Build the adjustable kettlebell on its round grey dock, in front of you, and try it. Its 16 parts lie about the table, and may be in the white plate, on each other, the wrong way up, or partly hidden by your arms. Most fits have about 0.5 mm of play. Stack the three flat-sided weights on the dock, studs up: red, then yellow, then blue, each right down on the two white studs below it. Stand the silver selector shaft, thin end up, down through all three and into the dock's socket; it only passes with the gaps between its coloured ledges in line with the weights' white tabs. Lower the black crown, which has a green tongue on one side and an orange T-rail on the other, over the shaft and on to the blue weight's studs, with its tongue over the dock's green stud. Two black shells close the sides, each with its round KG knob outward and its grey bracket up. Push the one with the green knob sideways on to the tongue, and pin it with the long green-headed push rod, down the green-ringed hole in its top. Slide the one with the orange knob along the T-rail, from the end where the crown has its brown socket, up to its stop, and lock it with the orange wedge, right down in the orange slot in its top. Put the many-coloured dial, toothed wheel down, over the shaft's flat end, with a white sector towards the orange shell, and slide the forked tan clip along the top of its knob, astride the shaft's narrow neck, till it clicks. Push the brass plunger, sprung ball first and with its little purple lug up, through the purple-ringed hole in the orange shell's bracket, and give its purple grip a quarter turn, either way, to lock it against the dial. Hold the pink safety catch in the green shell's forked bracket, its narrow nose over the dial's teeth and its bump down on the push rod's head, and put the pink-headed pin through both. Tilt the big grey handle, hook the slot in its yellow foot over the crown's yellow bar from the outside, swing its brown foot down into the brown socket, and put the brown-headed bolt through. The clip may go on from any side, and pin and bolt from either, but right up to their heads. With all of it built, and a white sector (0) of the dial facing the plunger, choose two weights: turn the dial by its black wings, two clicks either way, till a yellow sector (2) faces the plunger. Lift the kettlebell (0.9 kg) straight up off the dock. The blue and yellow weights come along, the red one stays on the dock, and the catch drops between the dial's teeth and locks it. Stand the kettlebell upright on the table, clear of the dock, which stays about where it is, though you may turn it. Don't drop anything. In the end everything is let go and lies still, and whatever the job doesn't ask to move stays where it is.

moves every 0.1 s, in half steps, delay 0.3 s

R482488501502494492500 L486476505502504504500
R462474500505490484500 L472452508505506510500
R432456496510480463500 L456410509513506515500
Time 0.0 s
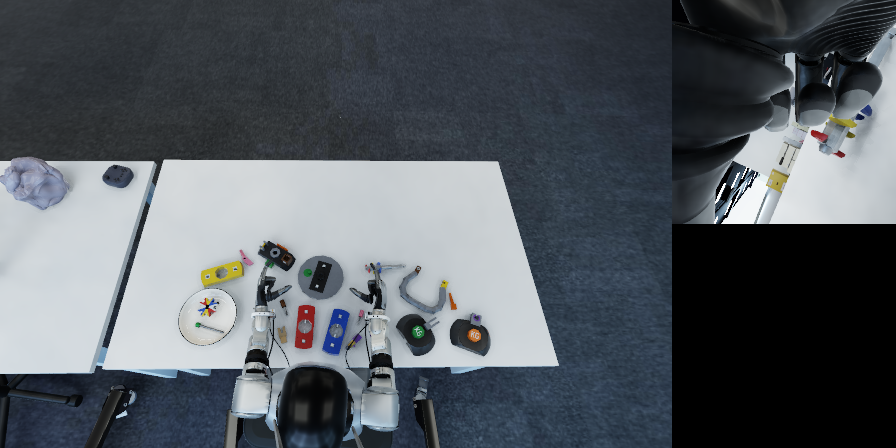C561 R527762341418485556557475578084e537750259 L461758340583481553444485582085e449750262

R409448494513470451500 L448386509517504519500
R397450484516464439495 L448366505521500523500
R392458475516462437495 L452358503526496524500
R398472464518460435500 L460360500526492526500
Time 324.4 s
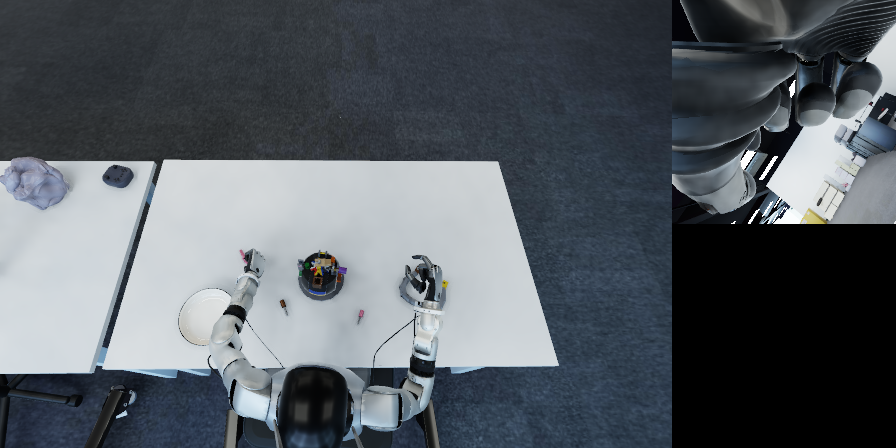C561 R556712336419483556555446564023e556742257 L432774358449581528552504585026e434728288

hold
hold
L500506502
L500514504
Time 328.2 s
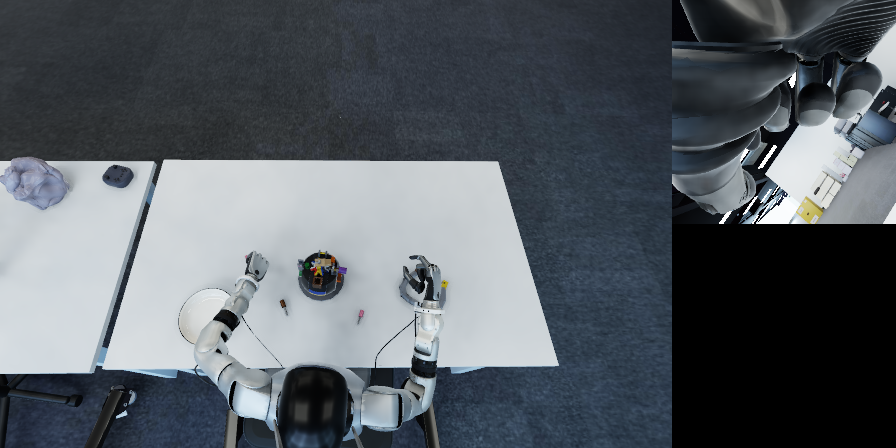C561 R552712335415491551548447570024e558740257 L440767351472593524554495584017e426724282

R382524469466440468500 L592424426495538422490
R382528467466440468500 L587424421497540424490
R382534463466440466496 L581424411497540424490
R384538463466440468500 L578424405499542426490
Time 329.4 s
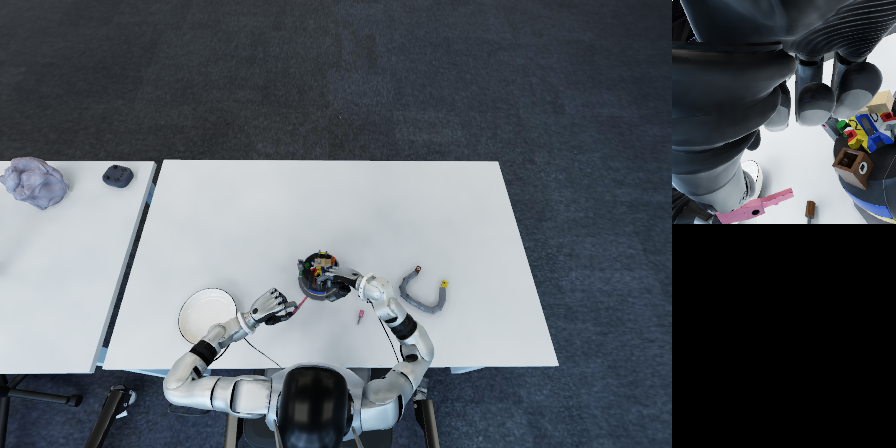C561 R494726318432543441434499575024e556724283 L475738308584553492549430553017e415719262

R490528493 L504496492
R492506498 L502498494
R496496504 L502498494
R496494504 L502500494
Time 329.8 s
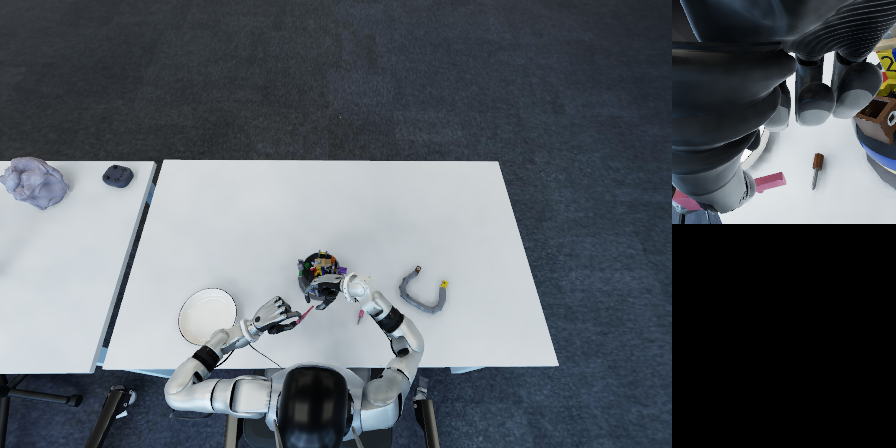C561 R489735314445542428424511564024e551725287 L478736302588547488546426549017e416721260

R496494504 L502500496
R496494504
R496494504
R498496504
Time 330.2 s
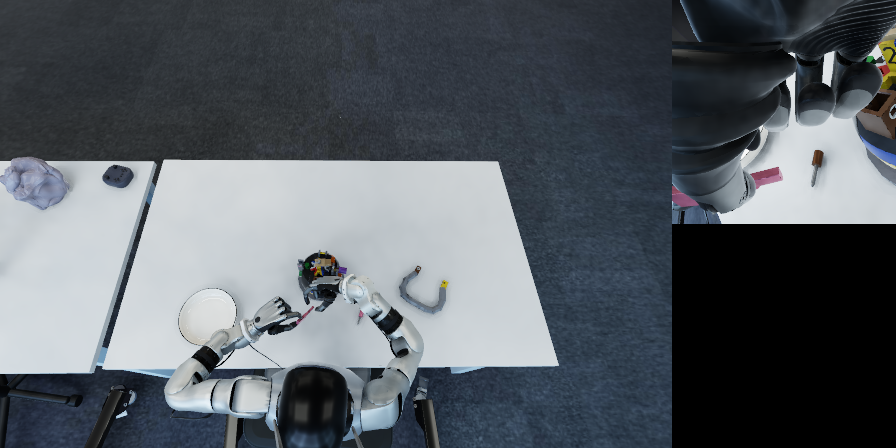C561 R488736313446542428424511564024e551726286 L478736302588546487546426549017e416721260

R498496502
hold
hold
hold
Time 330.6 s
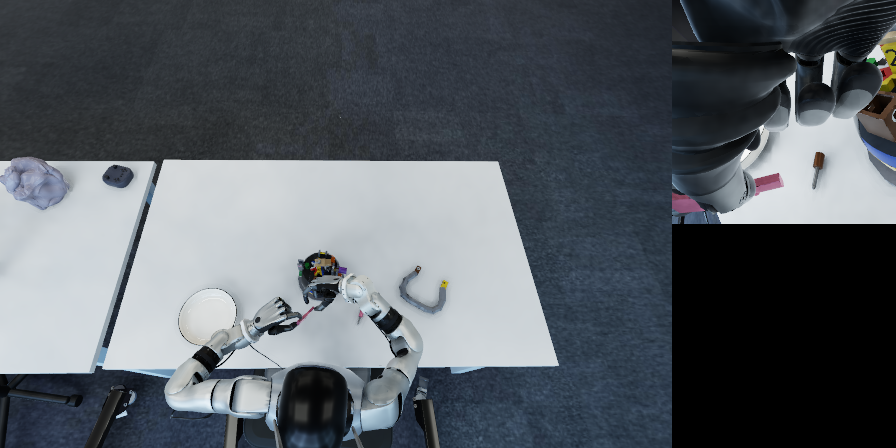C561 R488736314445542428424511564024e551726286 L478736302588546487546426549017e416721260

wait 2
R500510496
R498518494
R498518494
R498518492500498498500
R498520492
R498522492
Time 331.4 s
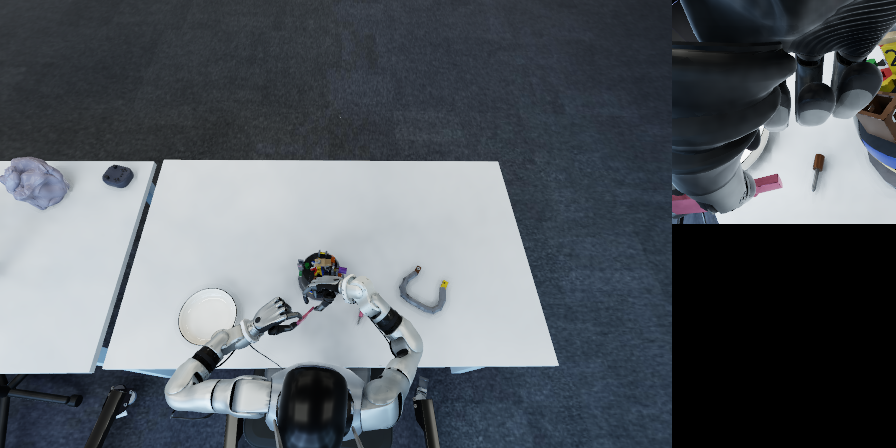C561 R488737314445543429424510565024e551726286 L478736302588545487546426549017e416721260

R500518492
R498516492498498498488
R494518492498498498488
R494516492
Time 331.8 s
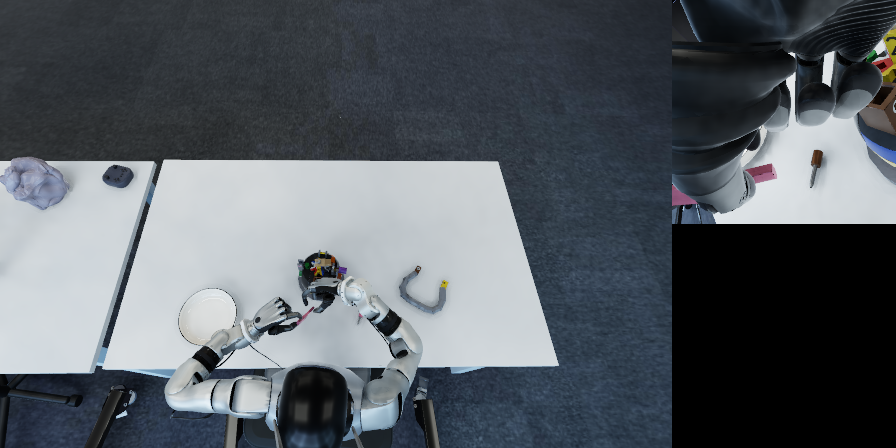C561 R487739313445543429424509564024e551727285 L478736302588545487546426549017e416721260

R498512494498500498492
R500508496498500498491
R500506498
R500506498
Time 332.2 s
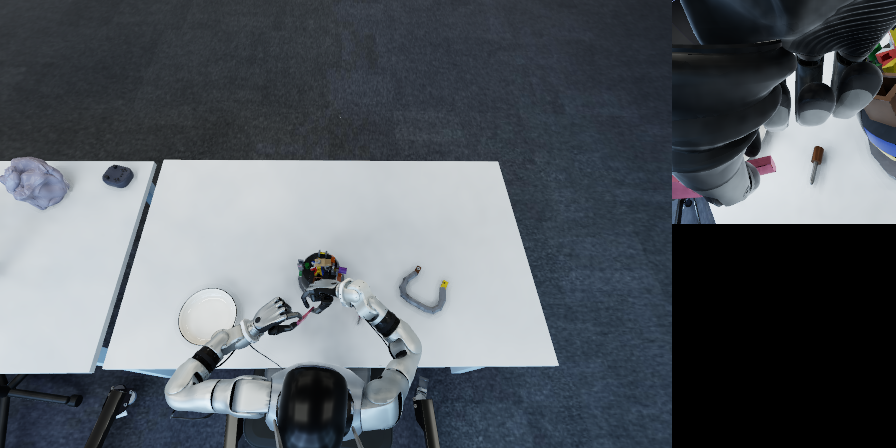C561 R486740312446544428423510564008e550728285 L478736302588546487546426549017e416721260

R500506498
R500506498
R500506498
R500504498
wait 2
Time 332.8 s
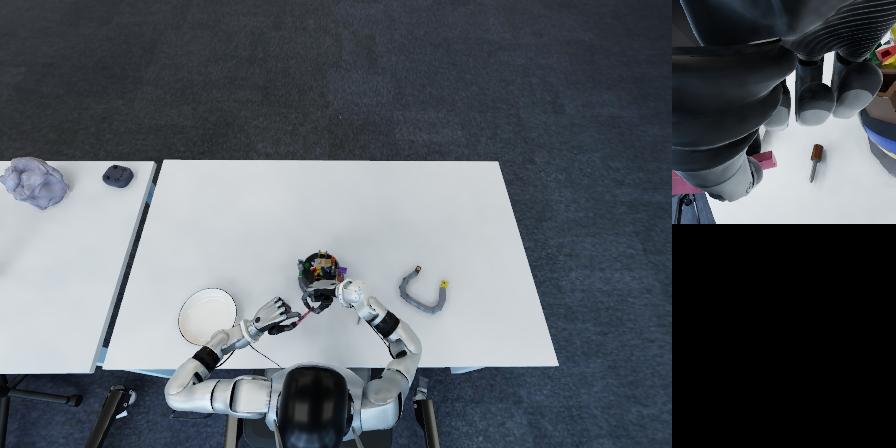C561 R486741312446544428423510564005e550728285 L478736302588546487546426549017e416721260

hold
L500498498500502500514
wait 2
L498500506500498500493
L498500506500496500492
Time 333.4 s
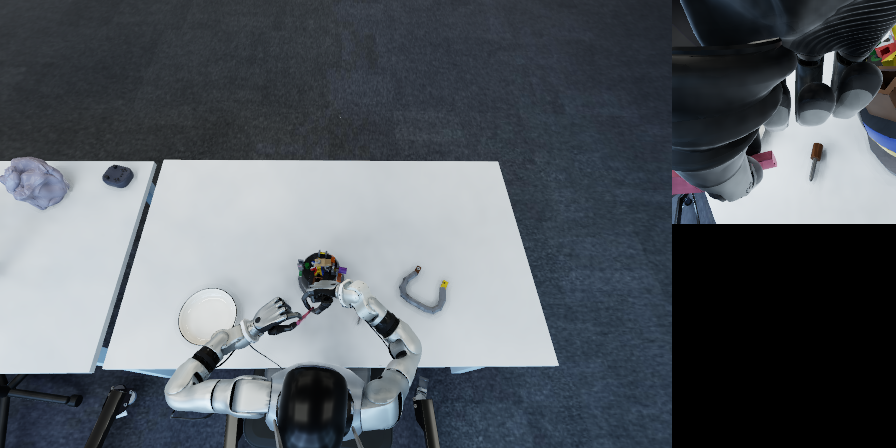C561 R486741312446543428424511564005e550728285 L478736301588546486547426548019e416721260

L498502506
L498500504
hold
hold
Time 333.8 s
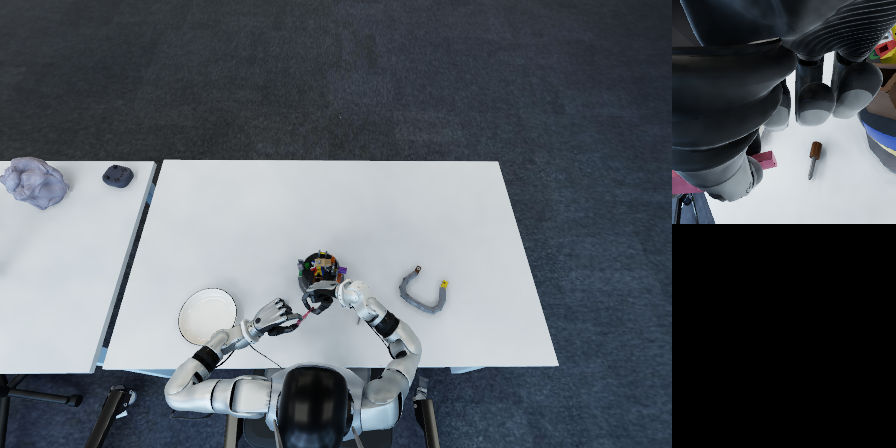C561 R486742312446543428424511564005e550729285 L478736301588546485547426548020e416721260

L496500504500500500514
L494500504500500500514
L487500511500500502507
L483502511
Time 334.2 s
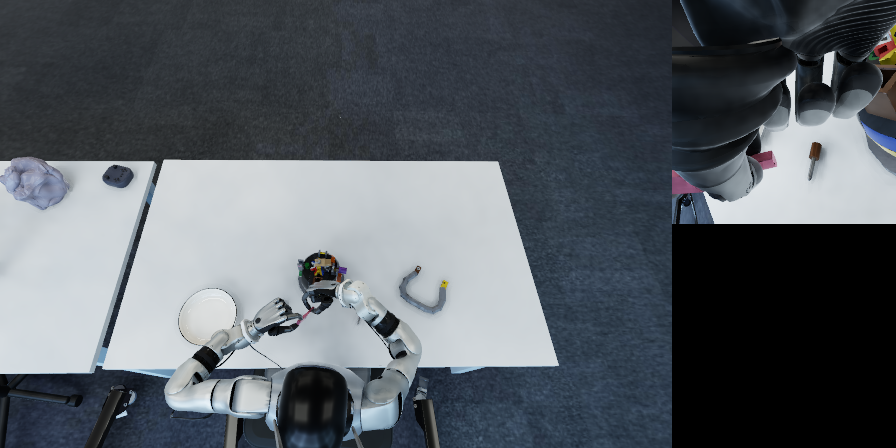C561 R486742312446543428424511564005e550729285 L478736301588546486546426548020e416721260

L477502517
L477504519
L479504517
L483504513
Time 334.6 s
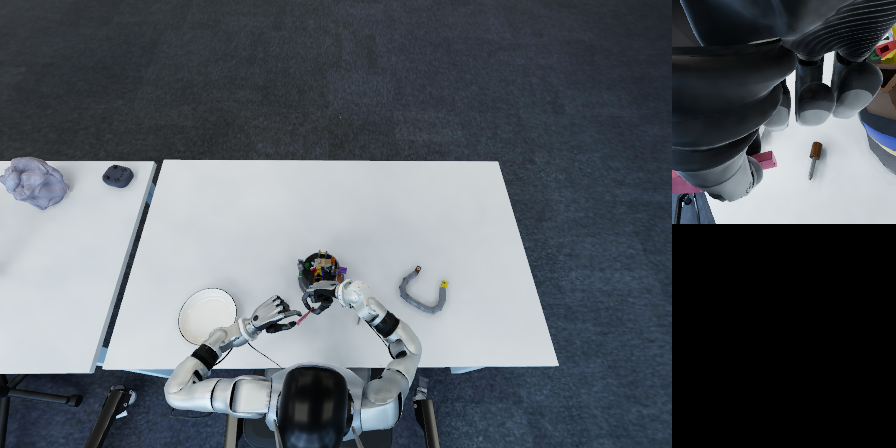C561 R486742312446544428424511564005e550729285 L476735303588546487546425548027e416720261

L485504509
L487504511
L487504511
L487502511
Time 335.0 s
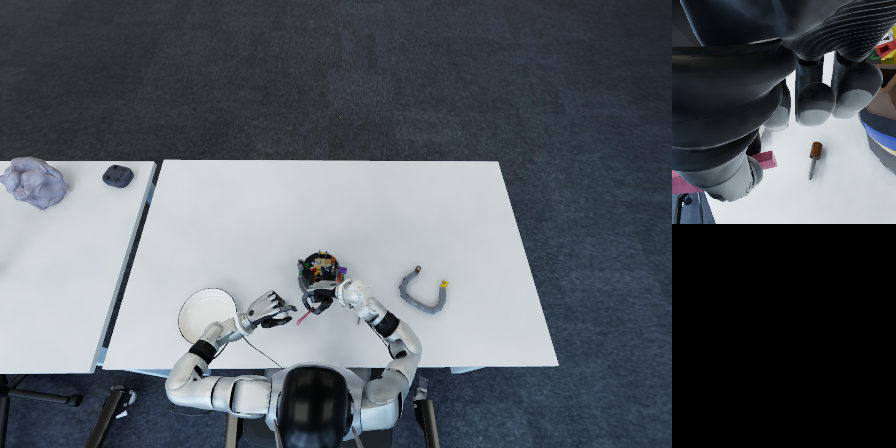C561 R486742312446544428424511564005e550729285 L473735306588546487547425548027e416720263

L487502509
L492502504
L496502500
hold
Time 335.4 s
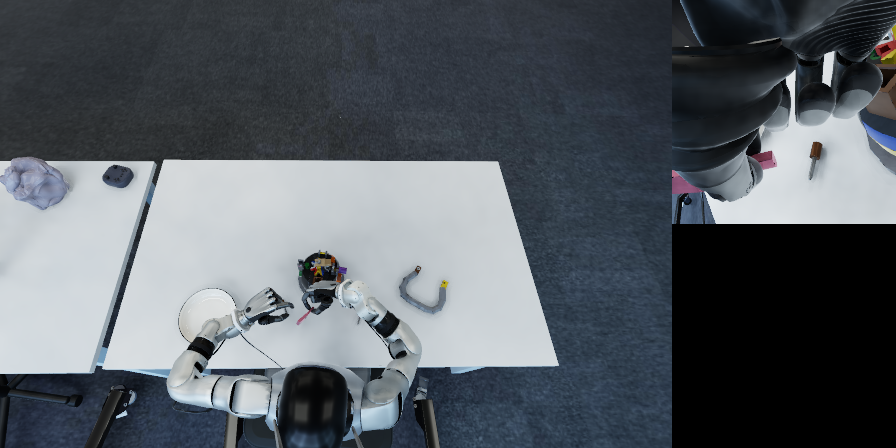C561 R486742312446544428424511564005e550729285 L470736308588546487547426548027e416720264

hold
R512518501504512494500 L491492511502488494500
R522538501509522487500 L483484523503478488500
R536568498513538477500 L471464544505458478500
R542588495514550471500 L460446561506446472500
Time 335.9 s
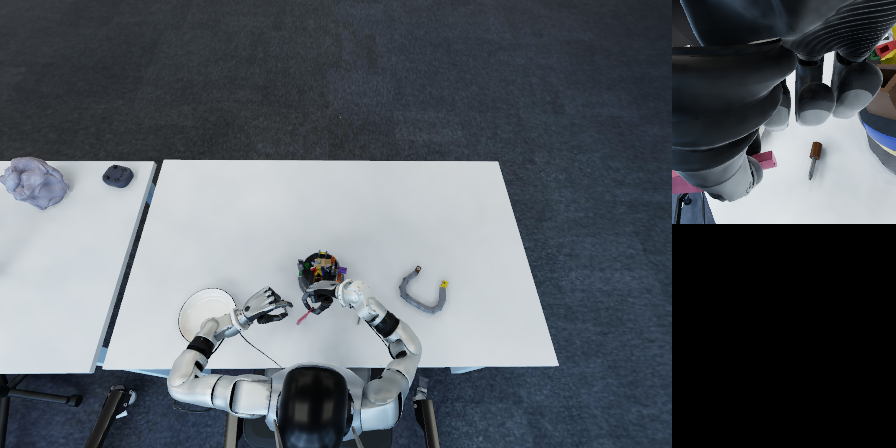C561 R486742312446544428424511564005e551729284 L470736309588546487546425548027e416720264

R546596495516558467500 L448434573500436468500
R548596497518560465500 L441426582494434466500
R548586497518554469500 L435422586484438461500
R548578495518548471500 L429424590475442457500
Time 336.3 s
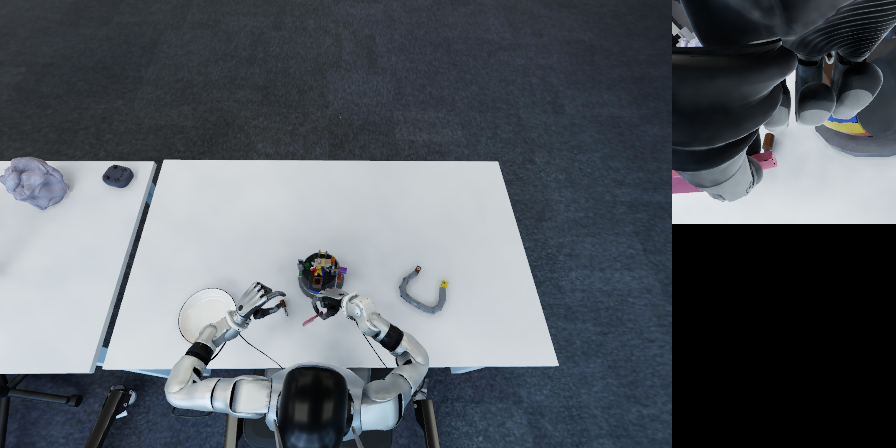C561 R493754311437555446444515581005e555732277 L465730316594533511522420556027e415720261

R534564494513530479500 L431436586469456454500
R522556495509516487500 L435444582469468452500
R510536495504506494500 L448460565475484457500
R504520494 L455474553482492463500
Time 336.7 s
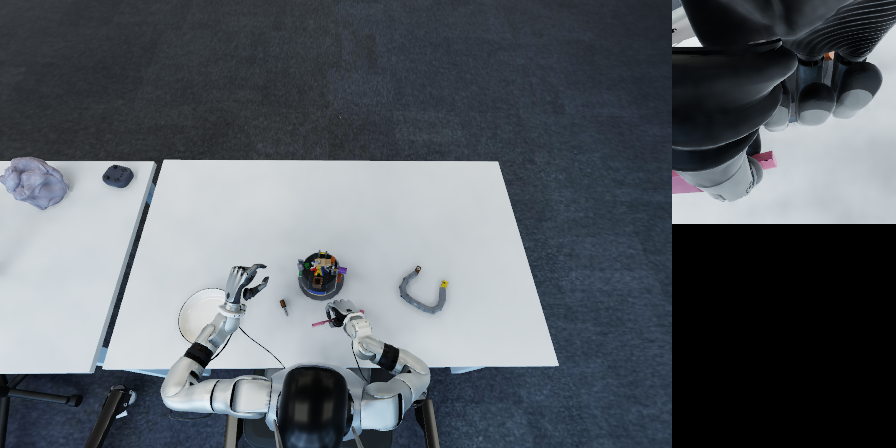C561 R501768311435571472475514596005e555737270 L454718331589515543481427565027e415718260

R500508494 L472488530491496481500
R500508494 L485492513498498492500
R500508494 L494494502
R500506492 L498492502
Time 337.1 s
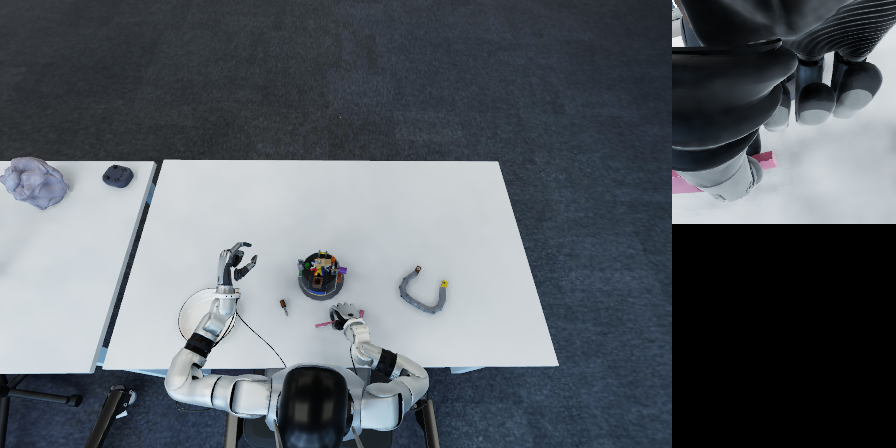C561 R503773311436573478481512597005e555739268 L446712342586499551457445572027e416719265

R500504494 L498492500
R500502496 L500492500
L500492500
L500494500
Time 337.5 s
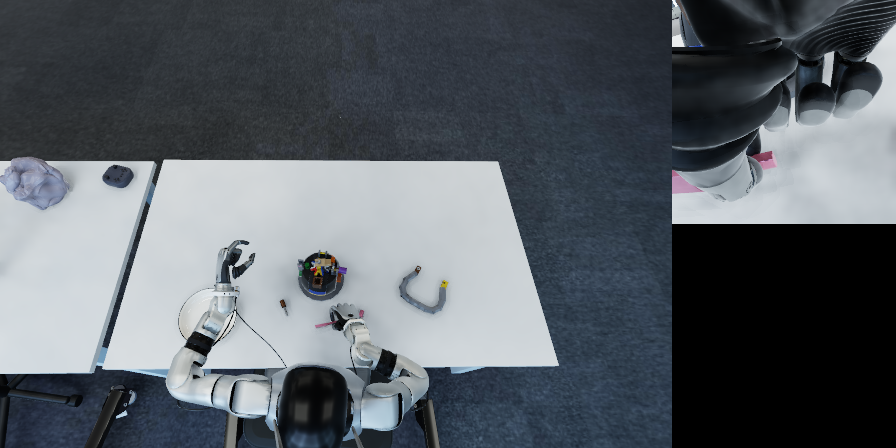C561 R503773310436574478480513597005e555739267 L445712343586498551455447572027e416719265

hold
hold
hold
hold
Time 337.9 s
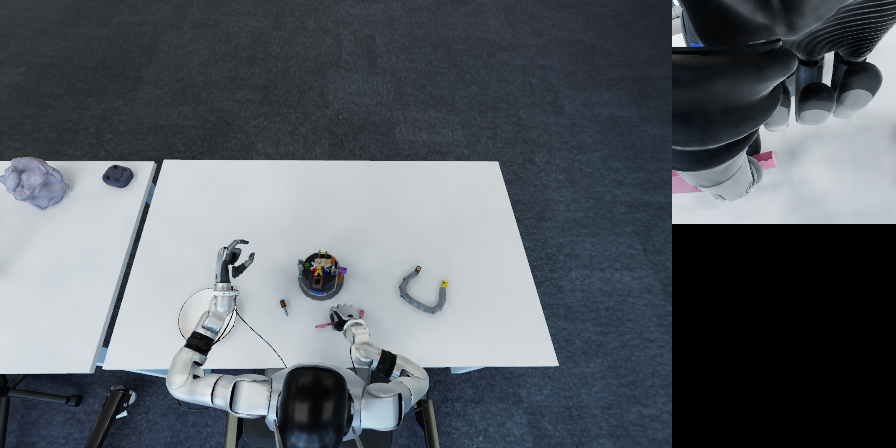C561 R503774310437574477480513597005e555740267 L445711343586498551455447572027e416719265

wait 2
R498506500
R498512498
R500516500
R500514500
R498512502
R498510500
R498508500
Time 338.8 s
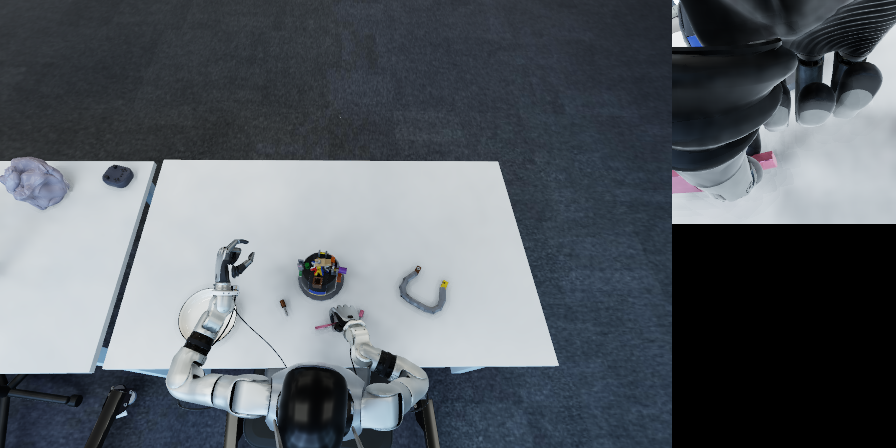C561 R503775310437574477480513597005e555740267 L445711343586498551456446572027e416719265

R498504500
hold
hold
hold
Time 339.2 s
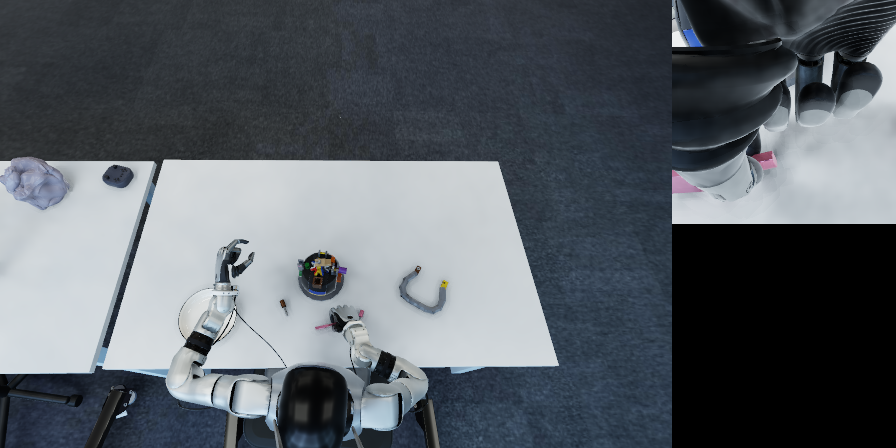C561 R503777310437574478480512597005e554740266 L445711343586498551456446572027e416719265

hold
hold
hold
R500500500500500498514
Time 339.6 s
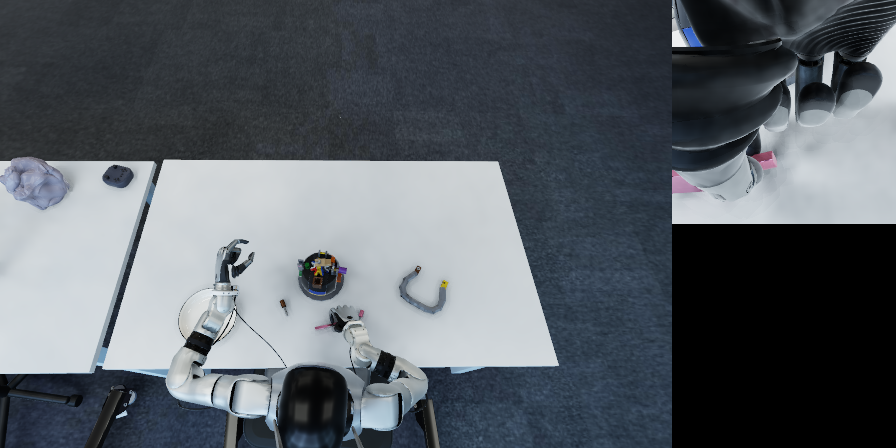C561 R503777310437574477480513597005e554741266 L445711343586498551456446572027e416719265

R500500500500500498507
hold
hold
hold
hold
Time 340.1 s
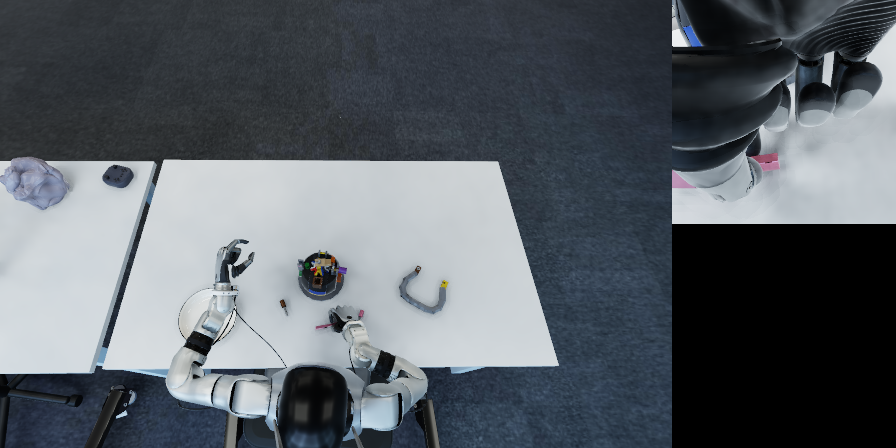C561 R502777310437574477480513597007e554741266 L445711343586498551456446572027e416719265

hold
R502496498500500500515
R504494498500498500515
R502482498500498502507
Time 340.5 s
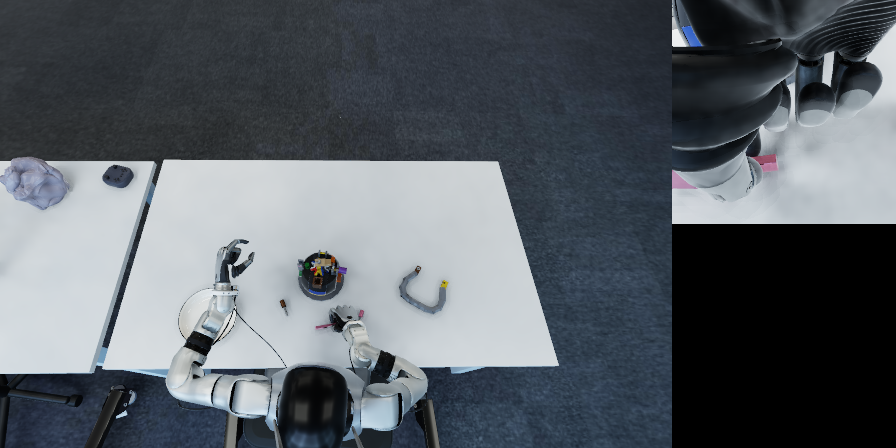C561 R503777310437574477480513597007e554740266 L445711343586498551456446572027e416719265

R500474502
R498454504
R498444508
R500458506
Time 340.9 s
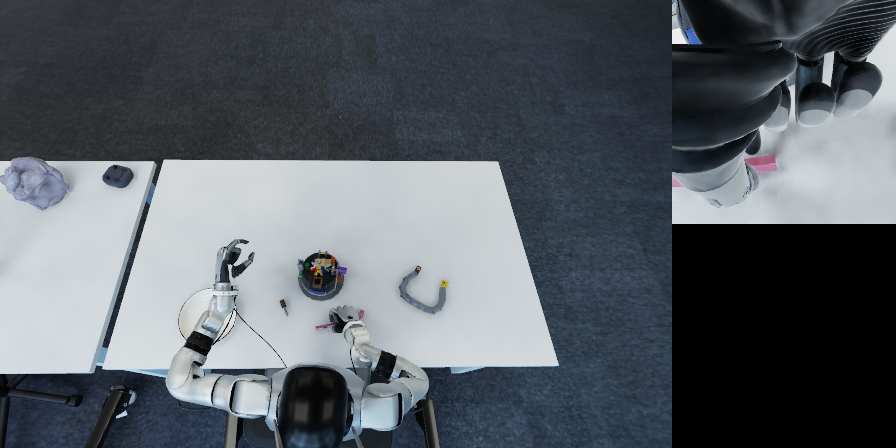C561 R503775309437574476479513597015e555740267 L445711343586498551456446572027e416719265

R502482502
R504496500
R504498502
R504498502
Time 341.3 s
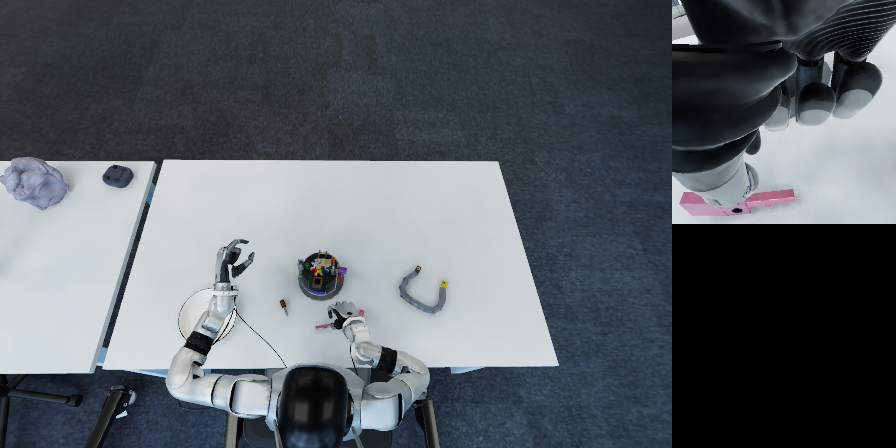C561 R502768310437574476479513597015e555738270 L445711343586498551456446572027e416719265

R502498502
hold
hold
hold
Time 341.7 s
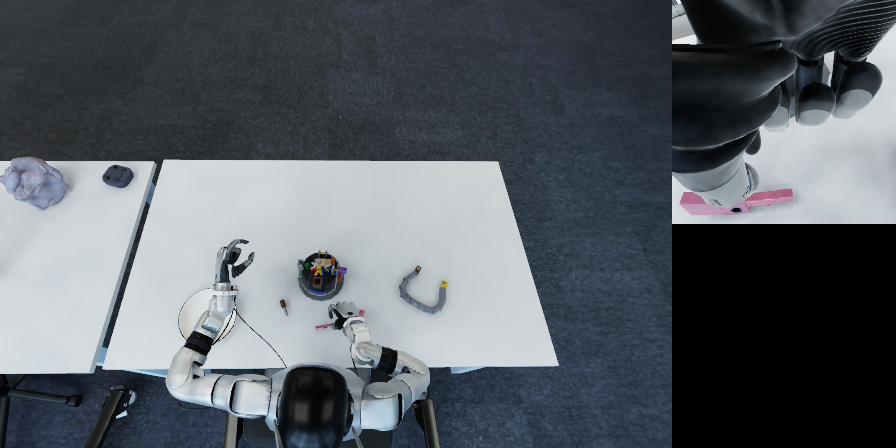C561 R502768310437574476479513597015e555738270 L445711343586498551456446572027e416719265

hold
R517486513508502505500 L516512495503508510500
R532474524517504513500 L532524492505516522500
R552448539530508524500 L555546485512530539500
R563426550540512536500 L571562480517540553500
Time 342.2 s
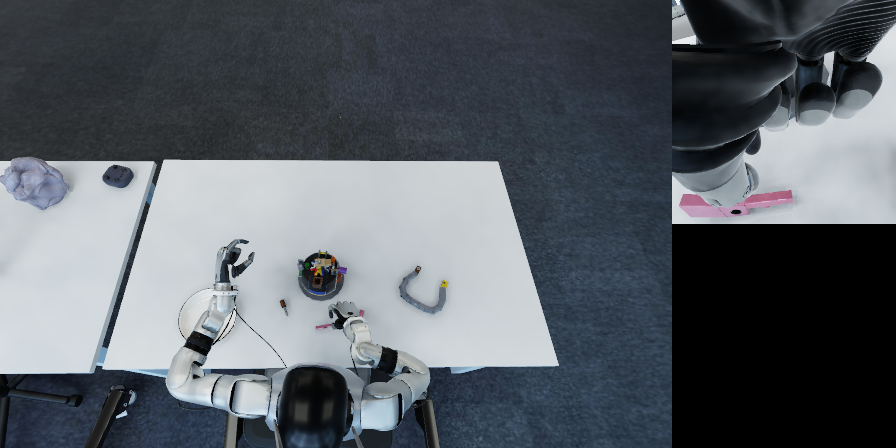C561 R503767311437574477480512597015e556737269 L445711343586498551456446572027e416719266

R574408558549518543500 L584572473524548561500
R576396561551522547500 L592576468526550565500
R582390561551526547500 L598582464528548564496
R586390559551530547500 L600582460528548566500
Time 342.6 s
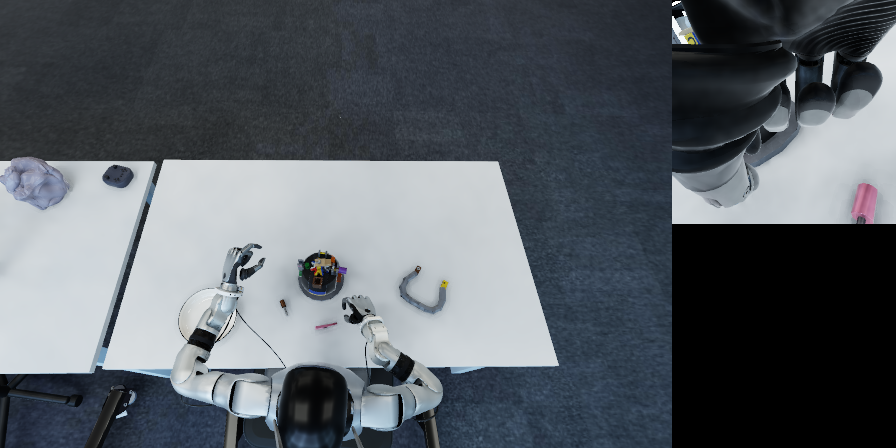C561 R514760317426567495487494599015e562735260 L454716341592514536483432571027e418721269

R589390553549530547500 L602582458532546564500
R591390549547530547500 L602580458534546564500
R593390540543528547500 L603582456536544564500
R594392534541528548500 L605580453536542566500
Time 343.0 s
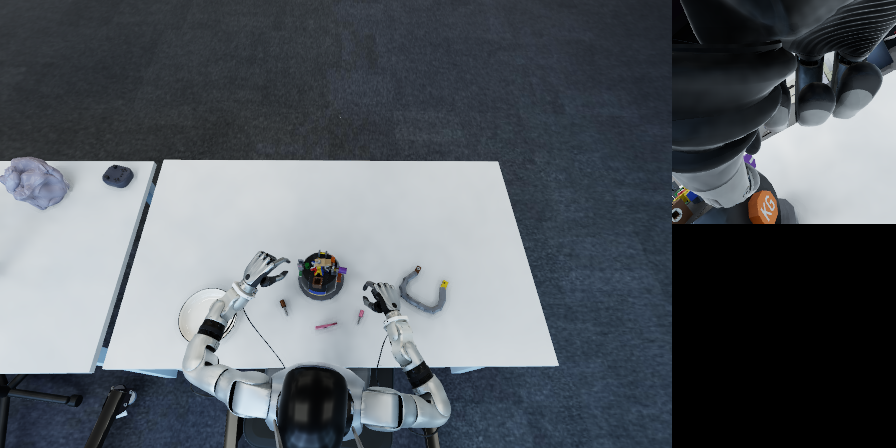C561 R528743326413543525509464593015e565734251 L471727335589544514530422554027e422724275

R588398525537526544500 L607578449538540566495
R579404519535524542500 L607578449538538566495
R565422512526518534500 L607580449538536566500
R553436507520512527500 L607582449538536568500
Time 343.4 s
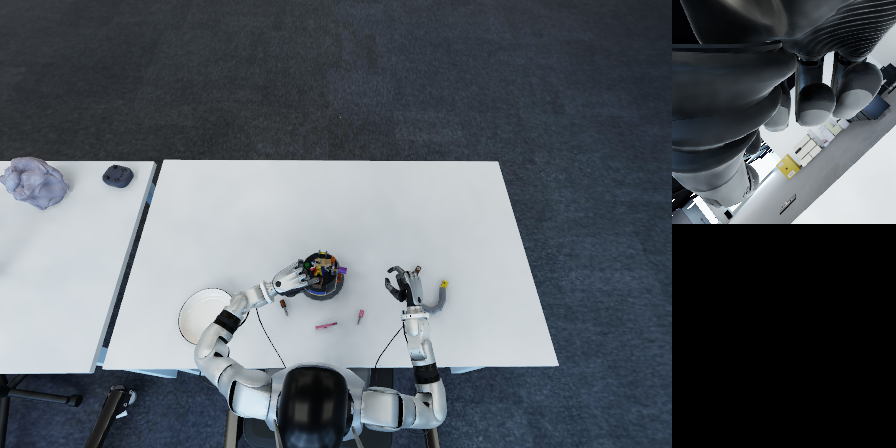C561 R544726334412510547536449578015e564736251 L489740328568573506570433524026e427727282

R532462502511506515500 L605586447536534570500
R516480501507502510500 L601588448532534570500
R506492500504500506500 L581584455526528565500
R502492500 L562580464524524561500
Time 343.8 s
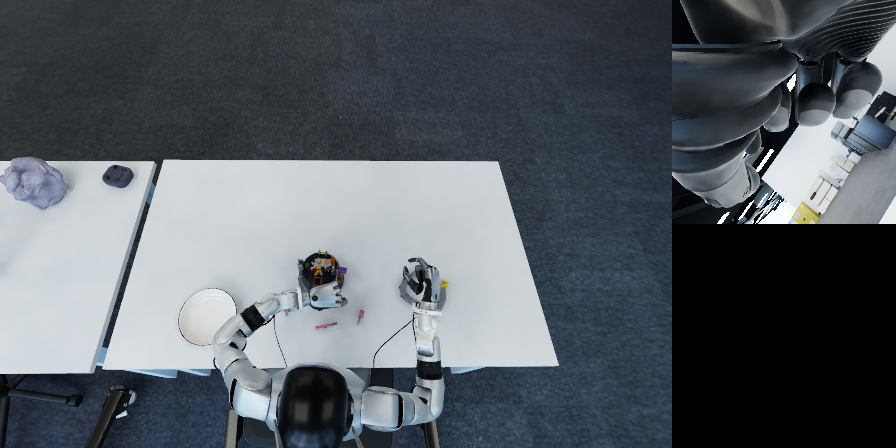C561 R554714336418487556553446565015e562737254 L508752320537592513593464493023e438729289

R502492500 L535576476514514539500
R502494500 L519570485507506520500
R502496500 L504546494502502506500
L505520492
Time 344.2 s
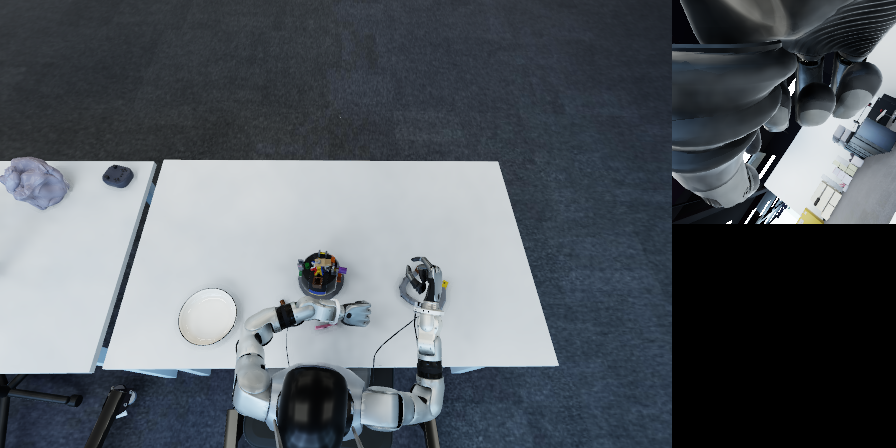C561 R556713336419484557555446564015e562737254 L523765312506597525596501473023e454730296

L507504490
L507502490
L507502490
L507502490
